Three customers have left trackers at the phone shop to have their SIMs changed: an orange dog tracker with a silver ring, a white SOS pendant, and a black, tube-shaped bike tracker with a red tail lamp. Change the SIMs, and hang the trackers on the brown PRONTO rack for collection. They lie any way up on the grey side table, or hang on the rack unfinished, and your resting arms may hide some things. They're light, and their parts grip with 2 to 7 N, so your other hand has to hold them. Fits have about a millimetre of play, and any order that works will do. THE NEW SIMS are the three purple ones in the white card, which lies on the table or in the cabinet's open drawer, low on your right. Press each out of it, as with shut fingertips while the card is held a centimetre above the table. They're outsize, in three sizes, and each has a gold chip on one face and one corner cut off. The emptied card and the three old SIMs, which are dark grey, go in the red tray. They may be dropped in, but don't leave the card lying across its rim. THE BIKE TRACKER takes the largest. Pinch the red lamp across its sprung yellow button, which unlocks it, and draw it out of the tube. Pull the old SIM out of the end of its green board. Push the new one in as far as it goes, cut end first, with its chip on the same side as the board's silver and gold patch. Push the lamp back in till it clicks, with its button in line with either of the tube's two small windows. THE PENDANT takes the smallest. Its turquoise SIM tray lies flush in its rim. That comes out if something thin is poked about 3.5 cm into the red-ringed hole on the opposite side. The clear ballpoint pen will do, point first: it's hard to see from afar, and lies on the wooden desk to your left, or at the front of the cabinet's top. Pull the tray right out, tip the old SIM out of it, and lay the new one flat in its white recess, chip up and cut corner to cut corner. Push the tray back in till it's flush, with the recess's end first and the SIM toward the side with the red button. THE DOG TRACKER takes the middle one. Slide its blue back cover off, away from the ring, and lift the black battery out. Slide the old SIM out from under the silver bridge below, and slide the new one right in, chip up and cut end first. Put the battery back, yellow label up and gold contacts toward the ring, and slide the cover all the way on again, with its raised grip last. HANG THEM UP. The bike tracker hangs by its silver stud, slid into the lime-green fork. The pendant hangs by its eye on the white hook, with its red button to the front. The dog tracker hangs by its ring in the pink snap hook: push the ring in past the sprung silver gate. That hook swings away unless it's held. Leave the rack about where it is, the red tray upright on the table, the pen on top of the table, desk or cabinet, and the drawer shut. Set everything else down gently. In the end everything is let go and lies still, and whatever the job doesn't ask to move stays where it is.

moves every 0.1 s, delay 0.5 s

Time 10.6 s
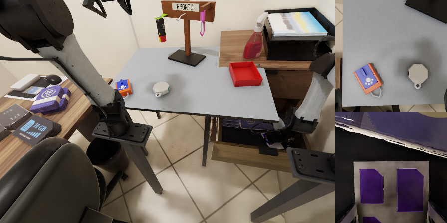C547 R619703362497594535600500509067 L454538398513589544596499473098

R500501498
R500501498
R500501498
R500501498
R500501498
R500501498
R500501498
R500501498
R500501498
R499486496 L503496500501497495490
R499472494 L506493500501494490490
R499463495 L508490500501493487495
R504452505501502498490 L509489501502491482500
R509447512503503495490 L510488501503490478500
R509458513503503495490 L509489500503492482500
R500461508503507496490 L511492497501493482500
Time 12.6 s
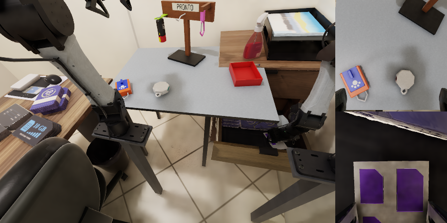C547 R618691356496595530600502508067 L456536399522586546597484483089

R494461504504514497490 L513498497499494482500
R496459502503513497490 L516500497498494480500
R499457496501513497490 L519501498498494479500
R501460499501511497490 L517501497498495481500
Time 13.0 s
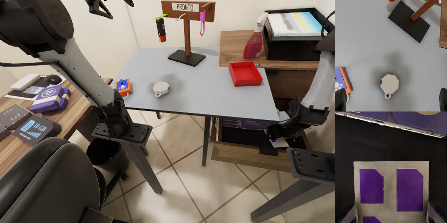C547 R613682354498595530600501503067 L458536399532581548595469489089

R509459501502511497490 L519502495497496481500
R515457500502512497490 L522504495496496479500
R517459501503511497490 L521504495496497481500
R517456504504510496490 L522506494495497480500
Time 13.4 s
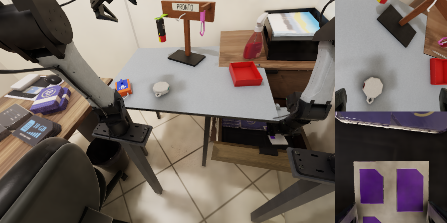C547 R609672352502595530600501492067 L462537400542576550589454495089

R516455500503510497490 L525506495494498478500
R513462500503508497490 L522505493494499481500
R514459504505507496490 L522505493493499480500
R512457501504506496490 L523505493493500479500
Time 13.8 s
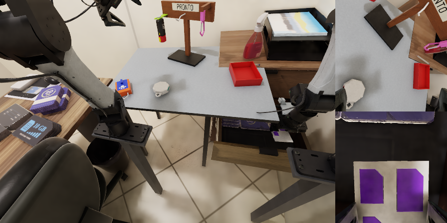C547 R609659350504596527599500483067 L467541400552568552578438502089

R511462501505506496490 L520504492493500482500
R512460505507505495490 L520505492492501481500
R510459499505505496490 L520505493492502479500
R510464499505504496490 L517504492492502482500
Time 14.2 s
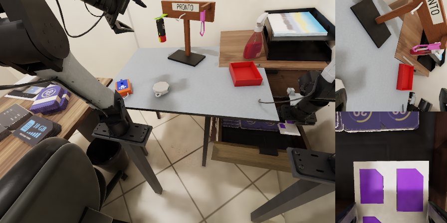C547 R611649349506596527597500478067 L471544400560561552568427507089

R512461509508504495490 L516503491491503483500
R512461510508504495490 L514501493493503483500
R514454516510504495490 L514503493492503483500
R515460520510504495490 L511502492492503486500
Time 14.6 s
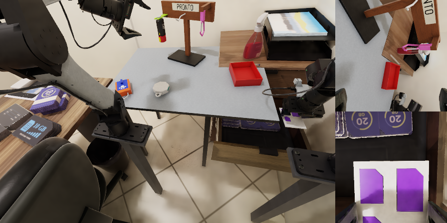C547 R612636349507596528597500475067 L476548401570551550552416512089

R515456518510504495490 L510502492491503485500
R512453512508503495490 L510504494491504483500
R512455511509503495490 L510505494490504484500
R513450515510503495490 L509508493488505483500
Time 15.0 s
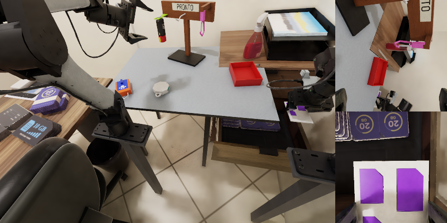C547 R612627349508595531597500474067 L479551401576544547541410517089

R512452511508503495490 L508509494488506484500
R511453510508503495490 L507510494487506484500
R509457512508503495490 L507508494488506486500
R507463511507502496490 L507506493489505488500
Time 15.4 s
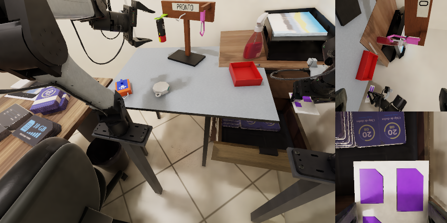C547 R614617351509593534596500474067 L482553400583536543529407522089

R505468510507501496490 L506504493491505490500
R504471510507501496490 L505504493492504492500
R503473509507501496490 L505503494493504493500
R503474509506501496490 L505503494494504494500
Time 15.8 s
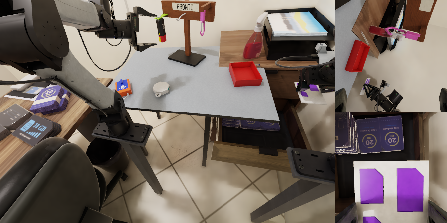C547 R614606353510592537596500473067 L484556400589528537517406529089

R502475509506501496490 L505503495495504495500
R502474510507501496490 L505503494495504495500
R502475509507501496490 L505503495495504495500
R503477508506501496490 L504502495496504496500
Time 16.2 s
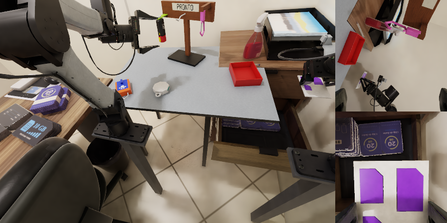C547 R614600353511592538596500473067 L486558399592523533510407535089

R503480508506501496490 L504501495497504497500
R504482507506501496490 L503500495498503497500
R504483507505501496490 L503499495499503498500
R504483507505501496490 L503500495498503498500
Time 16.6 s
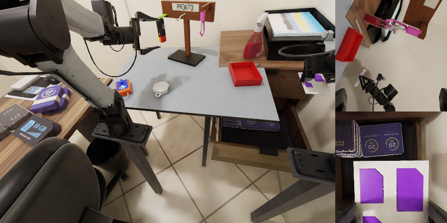C547 R614597354511591539596500474067 L486559399593520532507408538089

R504483507505501496490 L503500495498503498500
R504486506505501497490 L502500496498502498500
R503492503503501498490 L502501497
R501497501 L502500498
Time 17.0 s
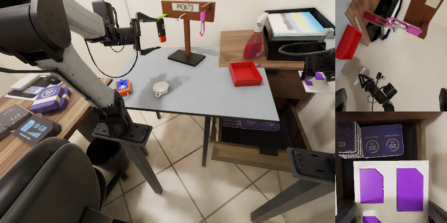C547 R614596354511591539597500474067 L486559399593519531506408539089

hold
hold
hold
hold
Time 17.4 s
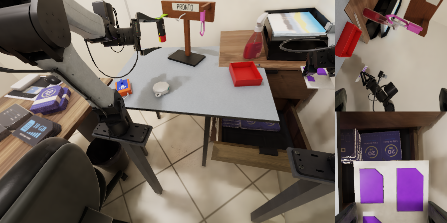C547 R614593356513589543596498474067 L487559398594518529505409541089

R490489505502501505490 L510507498
R480479510504501509490 L521514496499501499500
R478477511504502510490 L521517497495499499500
R470485513503504514490 L511514500492497500500
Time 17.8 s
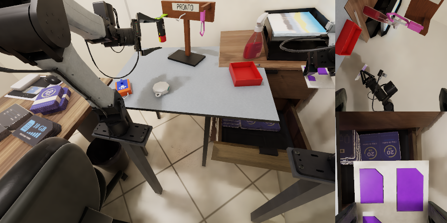C547 R615592356514589543596498473067 L487559398594518528505409541089

R462495513501505518490 L503508503494495501500
R461501513500506519490 L500502504498496501500
R461503514499507520490 L499501504499496501500
R460501516500508520490 L499500504500497501500
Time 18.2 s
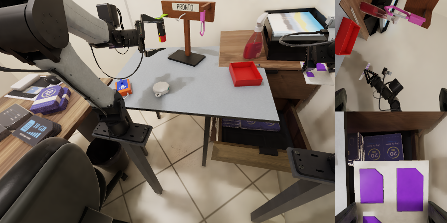C547 R612588357512589545596501472067 L492561396596515525505407536089

R458497519502508520490 L499500503500497501500
R458496519503508520490 L499499503
R457496518502508521490 L498499503501497501500
R459498516500508520490 L499499503
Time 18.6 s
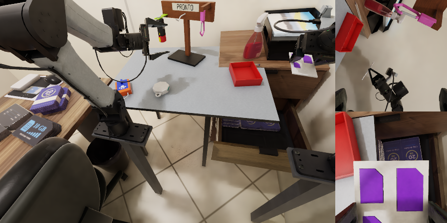C547 R602583362502587549594515469067 L494563395596516525505409542089

R458498516500508521490 L499499501
R458498516500508521490
R460499515499507520490
R460499514499507520490
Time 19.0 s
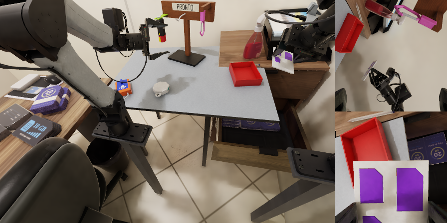C547 R589581369491584553588532465067 L494564396595517526504410543089

R459499515499507520490
R460499514498507519490
R460499516498508519490
R461499518499509518490
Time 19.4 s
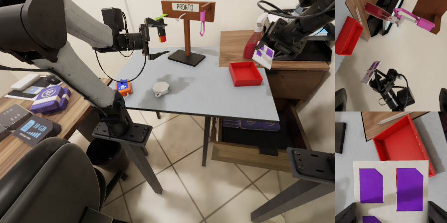C547 R575578375479578559578550461067 L494564396595517528504409542089

R466500517499509516490
R467501516499509516490
R467501517499509516490
R466501517499509516490
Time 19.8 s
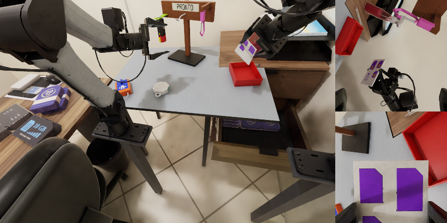C547 R560574381468570564563566459067 L494564396595517528504409542089

R466501517499509516490
R466501517499509517490
R467502517499508516490
R467503518499508516490
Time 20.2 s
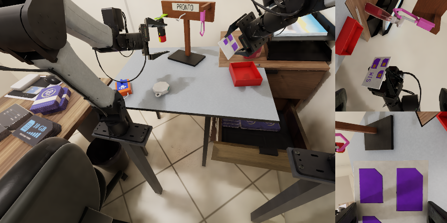C547 R549571386461562568549577459067 L494564396595517528504409542089

R467503518499508515490
R469503517498508514490
R480506512498507510490
R484507512498506508490
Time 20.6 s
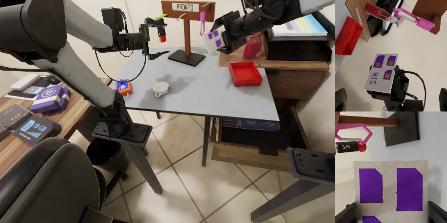C547 R536568391455551573531586459067 L494564396595517528504409542089

R486508512498506507490
R484508512499505507490
R486509509499504506490
R489510508498503504490
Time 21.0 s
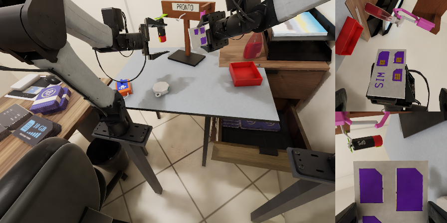C547 R524565396451541577513591460067 L494564396595517528504409542089

R492510508498503503490
R492509507499502502490
R492510507499502502490
R492511506499502502490
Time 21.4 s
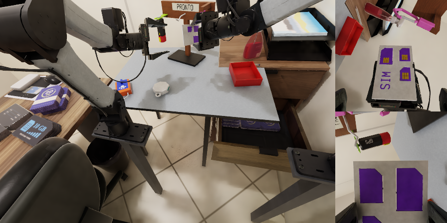C547 R517564399451535580502592460067 L494564396595517528504409542089

R494512504498501500490
R496514502497500499490
R498513502
R498515502498499498490
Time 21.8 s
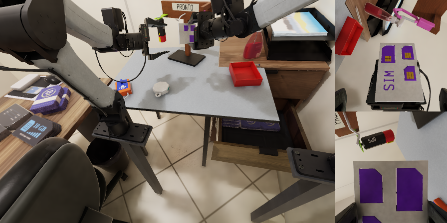C547 R515563401451533580497592460067 L494564396595517528504409542089

R499515502498499498490
R499515501498499498490
R499515501498499498490
R499515501498499498490
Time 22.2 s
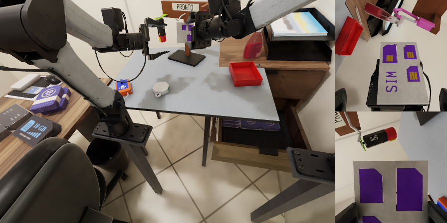C547 R513563401450532581494592460067 L494564396595517528504409542089

R499514501498499498490
R499509501
R500504500
hold
hold
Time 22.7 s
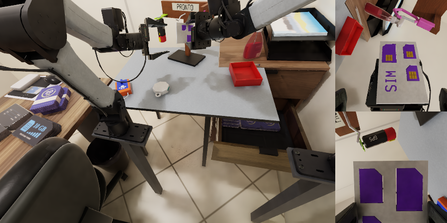C547 R513564401451533581494591460067 L494564396595517528504409542089

hold
L504497503501502501500
L508495505501504502500
L511492507502504503500
